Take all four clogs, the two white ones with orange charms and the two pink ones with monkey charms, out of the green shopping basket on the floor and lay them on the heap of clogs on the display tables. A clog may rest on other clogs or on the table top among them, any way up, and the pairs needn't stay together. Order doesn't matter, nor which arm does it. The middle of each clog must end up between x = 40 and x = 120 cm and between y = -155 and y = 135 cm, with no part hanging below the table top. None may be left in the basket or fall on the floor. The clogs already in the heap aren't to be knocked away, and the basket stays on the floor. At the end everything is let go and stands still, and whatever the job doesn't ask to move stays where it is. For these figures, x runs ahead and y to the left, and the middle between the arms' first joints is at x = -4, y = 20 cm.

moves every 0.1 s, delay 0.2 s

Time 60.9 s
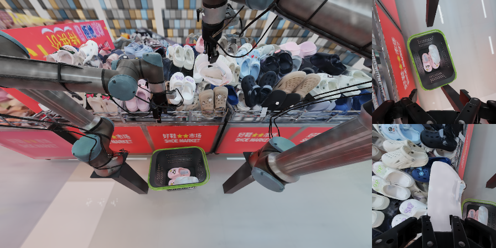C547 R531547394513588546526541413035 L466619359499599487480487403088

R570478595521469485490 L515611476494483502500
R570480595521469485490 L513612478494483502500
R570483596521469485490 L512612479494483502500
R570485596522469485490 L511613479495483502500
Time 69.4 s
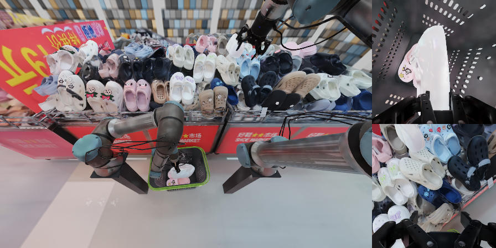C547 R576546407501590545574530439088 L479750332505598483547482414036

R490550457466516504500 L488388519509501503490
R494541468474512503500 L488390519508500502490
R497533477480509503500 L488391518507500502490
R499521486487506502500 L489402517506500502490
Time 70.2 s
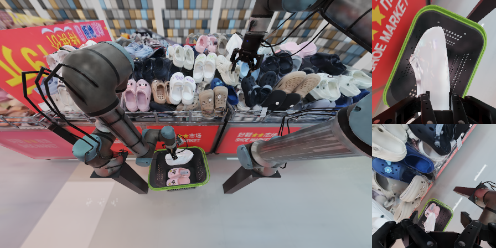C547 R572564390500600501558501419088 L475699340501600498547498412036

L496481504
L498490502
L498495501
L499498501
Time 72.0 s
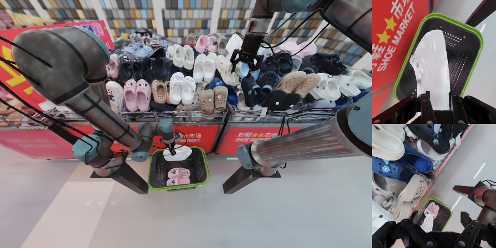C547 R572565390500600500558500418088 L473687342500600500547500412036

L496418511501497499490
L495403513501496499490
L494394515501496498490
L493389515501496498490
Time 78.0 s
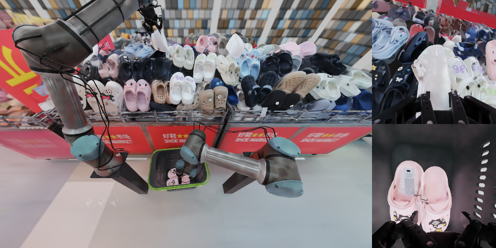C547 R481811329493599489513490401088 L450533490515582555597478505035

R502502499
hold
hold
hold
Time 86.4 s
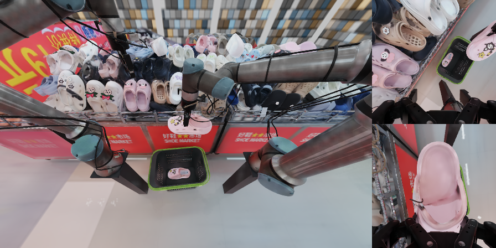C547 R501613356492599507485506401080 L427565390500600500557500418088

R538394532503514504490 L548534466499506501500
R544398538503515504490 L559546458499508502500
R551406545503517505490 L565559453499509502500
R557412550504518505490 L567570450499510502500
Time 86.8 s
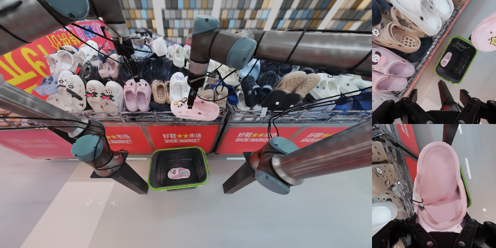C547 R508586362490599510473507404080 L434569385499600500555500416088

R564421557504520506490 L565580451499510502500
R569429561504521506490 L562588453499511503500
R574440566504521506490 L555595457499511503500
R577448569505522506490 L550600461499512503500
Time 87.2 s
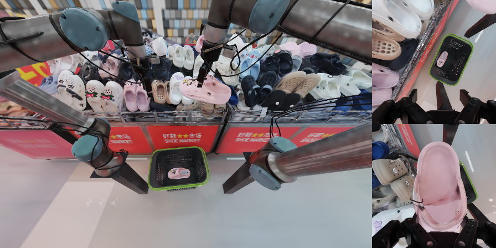C547 R522565374488598515459509409080 L450585374497600499548500412088

R580458573505521506490 L543604466499512503500
R582465575505521506490 L538608469499512503500
R584471576504520506490 L532611474499512503500
R585475577504520506490 L528613477499512503500
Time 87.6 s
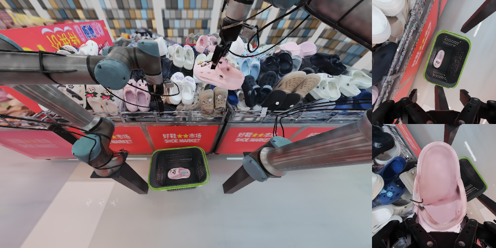C547 R540552391486597521443510418080 L463609364495600498539501408088

R585477578504519506490 L523615480498512503500
R585478578504519506490 L519616483498511503500
R585479579504519506490 L516617485498511502500
R586479579504519506490 L514617486499511502500
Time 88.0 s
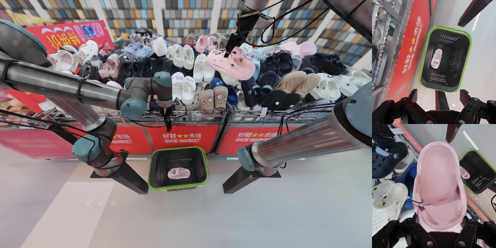C547 R560545410485595527430509430080 L470636359492600498530501405088

R586479579504519506490 L513617487499511502500
R586479580504519506490 L512617488499511503500
R586480580505520506490 L512617488499511503500
R586481580505520506490 L512618489499511503500
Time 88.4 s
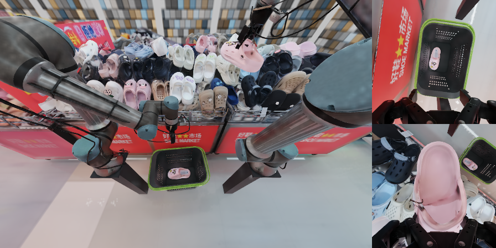C547 R578541427485594532420508440080 L474661356490599498523500403088

R587483580505520506490 L512618489499510503500
R587484580504520506490 L512618489499510502500
R586487580504519506490 L511619490499510502500
R586490579504519506490 L511619491499511502500
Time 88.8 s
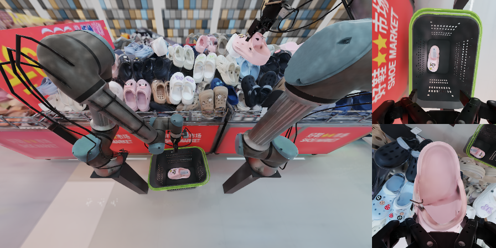C547 R601535448487591538410505457080 L478693353487599498513500401088

R583493577504518506490 L509618493499511502500
R580496574504517505490 L507618495499511502500
R578499572503516505490 L505614497499508503500
R577501571503515505490 L504611498499505503500
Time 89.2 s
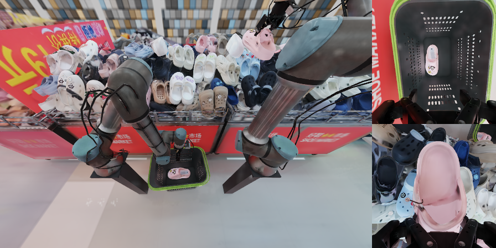C547 R621533467489589543404502471080 L480721350485599498504499400088

R576504571503514505490 L503608500499503504500
R575506570503514505490 L502606501499501504500
R570507565503513504490 L500604503500501504500
R564508560503512504490 L499604505500500504500
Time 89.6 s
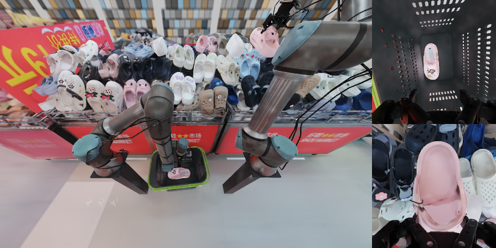C547 R637532482491588547402499483080 L482745350482598498499498400088

R551508547502510503490 L498603506500500504500
R539507536501508502490 L497603507500500504500
R525505523501505502490 L496603508499500504500
R515504514500503501490 L496603508499500505500
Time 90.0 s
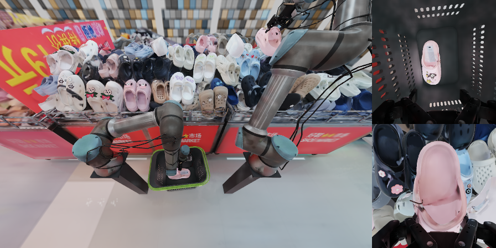C547 R655534499493586550400496494080 L482773351479598498499498400088

R508503508 L496596508499500504500
R503502504 L496589507500500504500
R501501502 L496571505500500503500
L497555504
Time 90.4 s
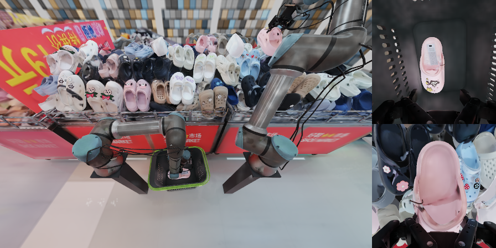C547 R660534503494586551400495497080 L482794353475597498499497400088

L498535503
L498521502
L499511501
L499506501
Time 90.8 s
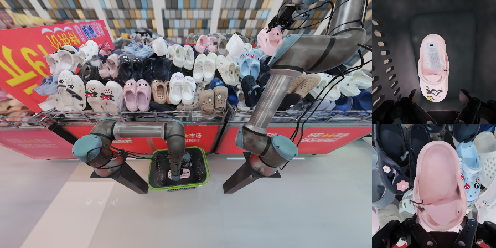C547 R660535504494586550400495497080 L481811354473596498499497400088

L499503500
hold
hold
hold
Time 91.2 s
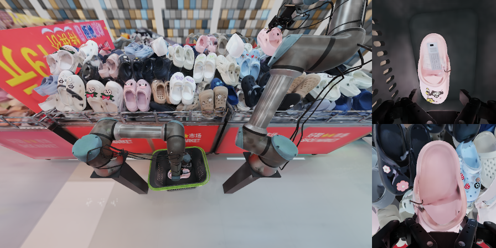C547 R660535504494586550400495498080 L481813354473596498499497400088

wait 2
R500504501 L500505501
R500508502498500500490 L498510501
R500514504497500500490 L495524502502501500500
R500518505495500500490 L492536503
R500524506494500500490 L490542503
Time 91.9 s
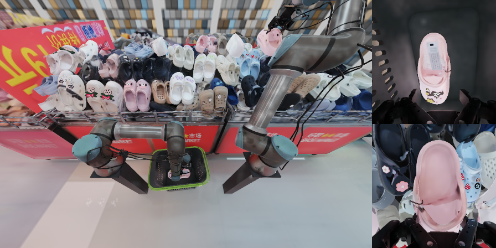C547 R660536504494586550400495497080 L480815354473596498499497400088

R501526506493501499490 L489545502
R501524506493501499490 L489541501
R501522505494501499490 L490537500
R500516504496500500490 L490533500
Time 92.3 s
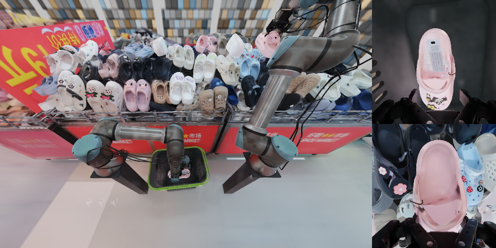C547 R660541505494589546400495498080 L478824355473596499498499400088

R500511503 L491531500
R500507502498500500514 L492527500
R500505501499500500508 L493525500
R501499498500500500508 L495518500
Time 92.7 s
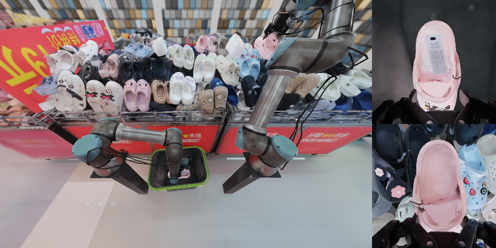C547 R660544506495590543400495498080 L476832355473596500498499400088

R501494496500500500508 L496512500
R502481490502500500508 L498506500500500501460
R502468485504500500500 L499502500500500501460
R502458477506500500500 L499500500500500501460
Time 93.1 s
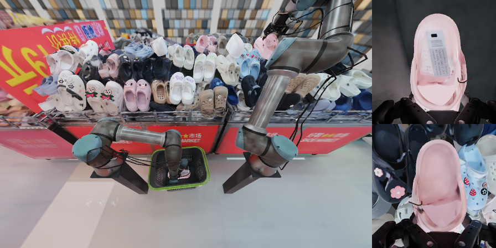C547 R660545506495590542400495498088 L474837355473596500498499400088

R501454472506500500500
R496459456504500500500 L499494500500500500460
R492466442501500500500 L500488499500500500460
R486472426498500500500 L501475499500500500460
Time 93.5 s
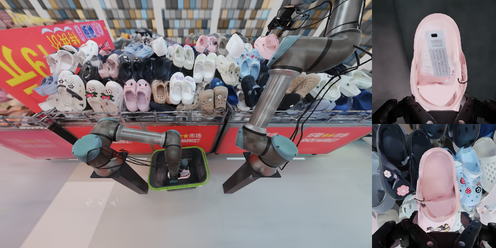C547 R661536501495589546400495498088 L474837355472596500498499400081

R482476413496500500500 L503464499
R481481414495500500500 L505454498
R482484418495500500500 L505447497500500498490
R486489435496500500500 L507432494500499496490
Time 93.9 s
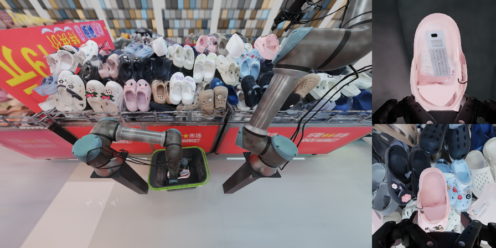C547 R658528485495589546400495498088 L474833355472596500498499400081

R489492450 L508420492500499495490
R493495468 L510405490500500493490
R496497481 L510395489500500492490
R498498490 L511388488500500491490
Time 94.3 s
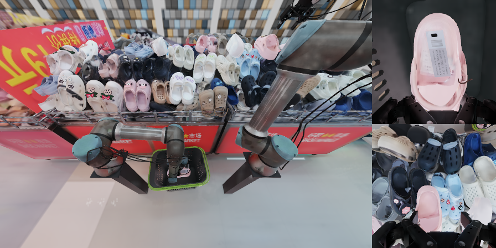C547 R654525468495590542400495498088 L475818354474597500498499400081

R500499495 L511384488500500491490
R500500497 L511382488500500491490
L510381488500500491490
L509381489500500491490
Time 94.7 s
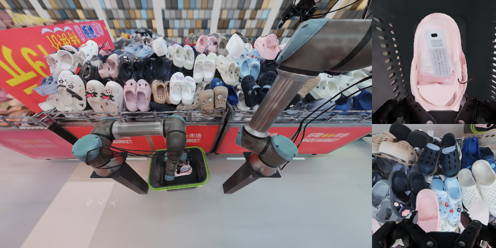C547 R653524465495591542400495498088 L477792351480598500498499400081

L507381490500500491490
L505381492500500491490
L503380494500500491490
L501380497500500493490
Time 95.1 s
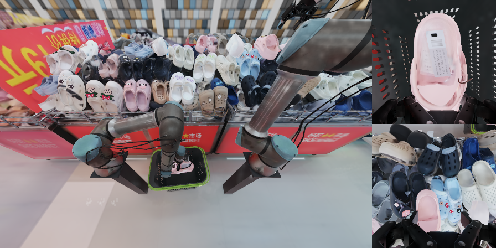C547 R653525464495591542400495498088 L480763348487599500498500400081

L498380499500500494490
L495381502500500496490
L493381503500500497490
L491382506
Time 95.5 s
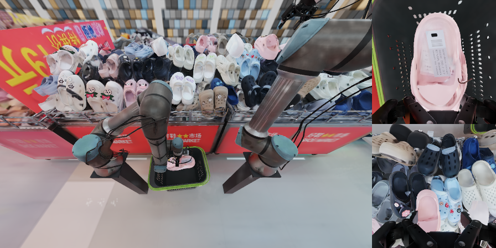C547 R653525464495591542400495498088 L481738348493600500498500400081

L489382508500500498490
L487382510
L486382511500499498490
L486382511
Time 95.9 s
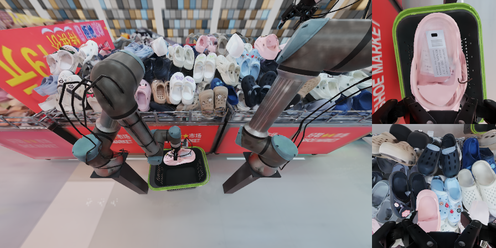C547 R653525464495591542400495498088 L479706349495600500498500400081

L485382512500500498490
L485382512
L486381512500500497490
L486383512
